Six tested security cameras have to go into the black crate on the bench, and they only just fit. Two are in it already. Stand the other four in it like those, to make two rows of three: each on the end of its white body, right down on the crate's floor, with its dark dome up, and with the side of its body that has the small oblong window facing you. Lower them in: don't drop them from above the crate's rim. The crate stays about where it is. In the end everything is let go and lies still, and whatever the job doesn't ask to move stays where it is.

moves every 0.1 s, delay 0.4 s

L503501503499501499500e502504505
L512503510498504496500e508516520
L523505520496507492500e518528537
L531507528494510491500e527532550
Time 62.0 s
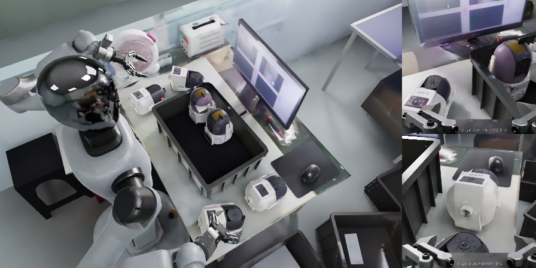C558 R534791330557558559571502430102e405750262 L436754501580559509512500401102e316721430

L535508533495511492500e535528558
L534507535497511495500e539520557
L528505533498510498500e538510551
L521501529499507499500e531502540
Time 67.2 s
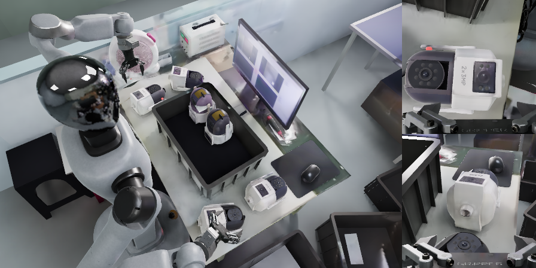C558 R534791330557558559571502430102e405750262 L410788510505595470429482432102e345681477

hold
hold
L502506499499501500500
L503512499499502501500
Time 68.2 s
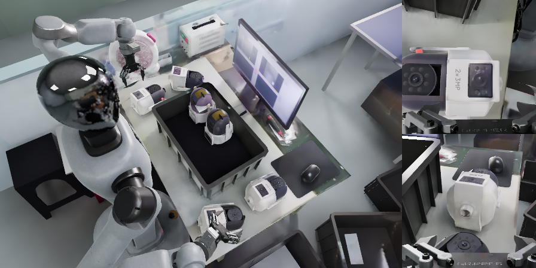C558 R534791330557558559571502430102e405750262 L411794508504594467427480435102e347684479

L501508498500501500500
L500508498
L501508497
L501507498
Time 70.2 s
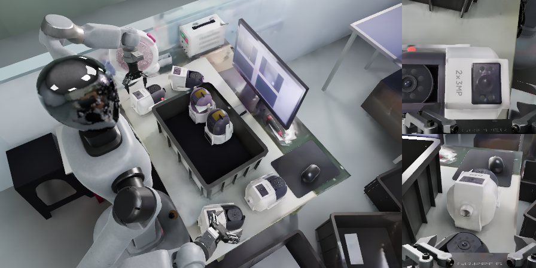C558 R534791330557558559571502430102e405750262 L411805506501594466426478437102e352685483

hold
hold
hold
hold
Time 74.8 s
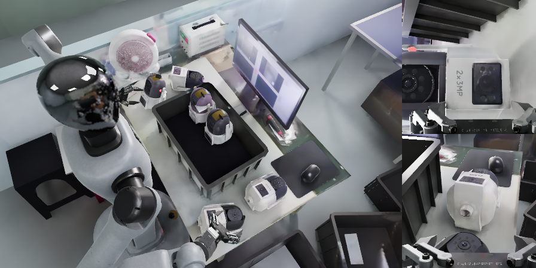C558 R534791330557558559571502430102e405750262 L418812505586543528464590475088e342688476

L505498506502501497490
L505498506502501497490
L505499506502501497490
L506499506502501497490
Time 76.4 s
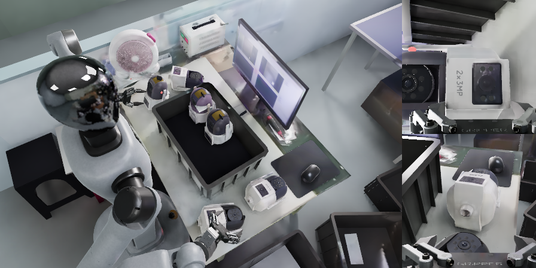C558 R534791330557558559571502430102e405750262 L421817508590534525469594482088e355699487

L501498501
hold
hold
hold
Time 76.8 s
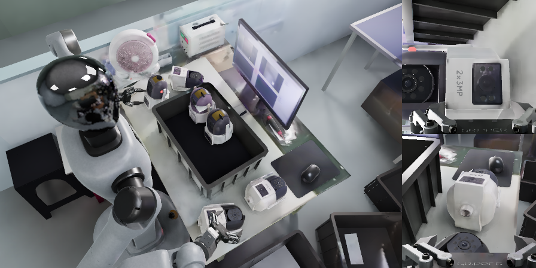C558 R534791330557558559571502430102e405750262 L422816508591533526471594483088e355699486

hold
L494500498500500501514
L489501496500500501514
L486501496500500500512
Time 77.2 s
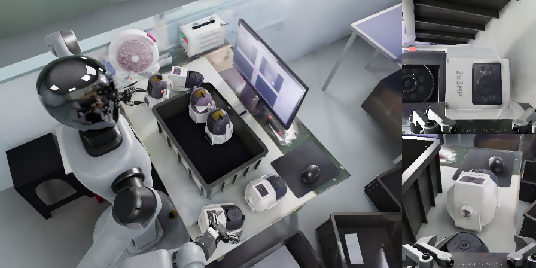C558 R534791330557558559571502430102e405750262 L422815509591533526471594483088e354699486

L489505496
L488502497
L487499495
L484498495
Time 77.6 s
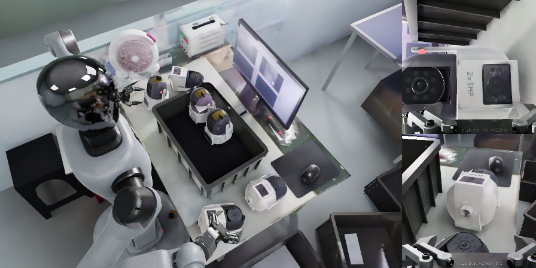C558 R534791330557558559571502430102e405750262 L419814508591531526472595484101e353698486

L487498495
L491480497e459477468
L496462498e447462452
L499451502
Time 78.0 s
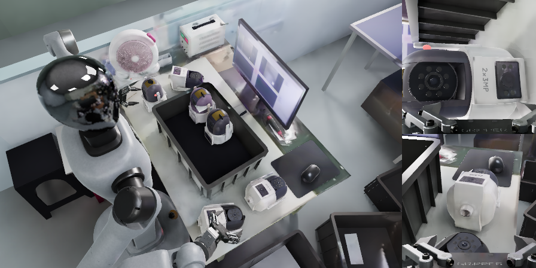C558 R534791330557558559571502430102e405750262 L415813507591532526472595484101e350696482

L504451498
L502458497
L501464497
L501482497
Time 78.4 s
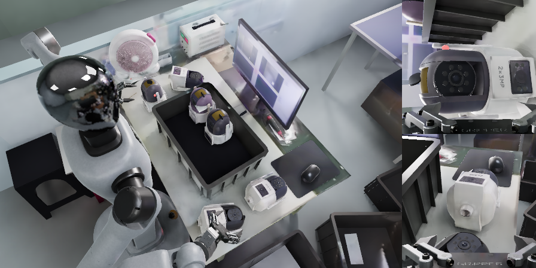C558 R534791330557558559571502430102e405750262 L412799507591533526471594484101e337685470

L501497497
L501503497
L499504498
L499504498
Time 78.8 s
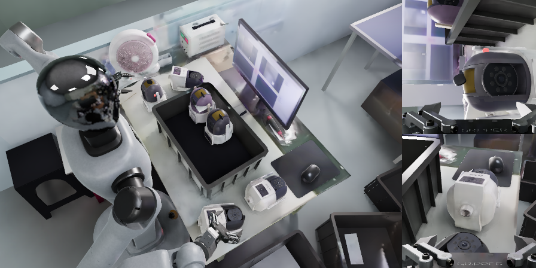C558 R534791330557558559571502430102e405750262 L412784507591532527472595484101e332674460

L499504498
L499503498
L499502499
hold
hold
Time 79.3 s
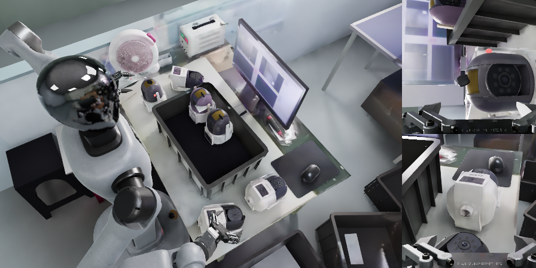C558 R534791330557558559571502430102e405750262 L413785506591532526471594484101e332673459

hold
L502500500496500504500
L505500500493500508500
L510494501492500510500
L512494500490501512500
L513494499490501513500
L512494499490501513500
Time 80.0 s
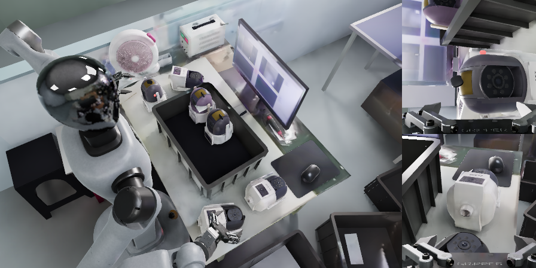C558 R534791330557558559571502430102e405750262 L413786506588540524465591478101e333669458

L512494498489502513500
L512495500490502513500
L512495500490502513500
L512495500490501513500
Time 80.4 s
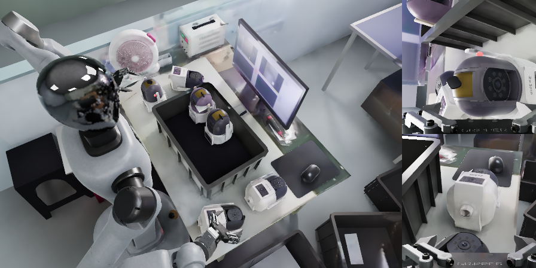C558 R534791330557558559571502430102e405750262 L416786506578560516448577464101e337659456

L511495501491501513500
L509496502492502512500
L506496503495501508500
L506497503495501507500e504502506
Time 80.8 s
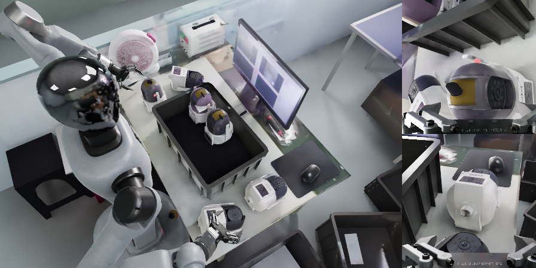C558 R534791330557558559571502430102e405750262 L420785505564576503434558453101e345651458

L506498501493501509500e504505508
L509496505495500508500
L505497505498500505500
L504498503497500504500
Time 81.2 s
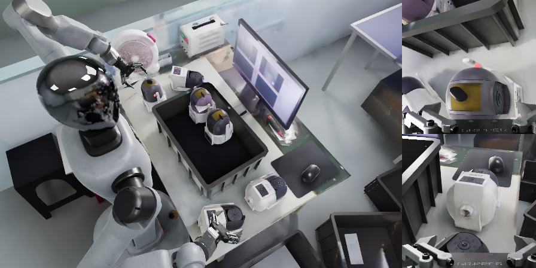C558 R534791330557558559571502430102e405750262 L422784504552585492425541448101e351648461

L504499502495500506500e502508509
L506498504496500507500e501510510
L507497505496500506500
L505497504498500503500
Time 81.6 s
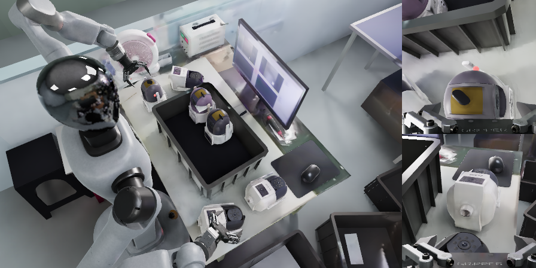C558 R534791330557558559571502430102e405750262 L424783505544589486422530445101e353650465

L504498504498500504500
L504498502496500506500
L507498503495500506500
L506498504495500506500
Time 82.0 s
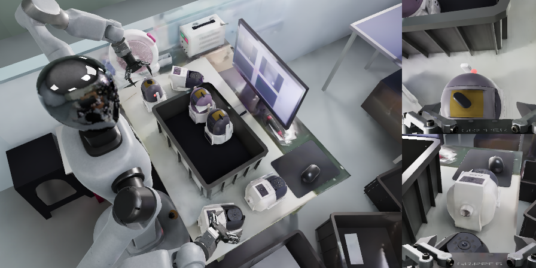C558 R534791330557558559571502430102e405750262 L426783505536591480419520444101e355653469

L504498504498500503500
L504498504498500503500
L504498502496500506500
L506498503497499504500
